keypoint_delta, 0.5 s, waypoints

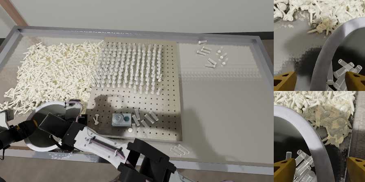R -290 642 209, -35 72 59, 93 32 16, 60. L -480 639 171, 16 72 68, 92 -36 17, 59. Camera 701, 0 88 47, 100 0 0

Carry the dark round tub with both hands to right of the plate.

R500500500551518509449482491 L500500500452519490549481508
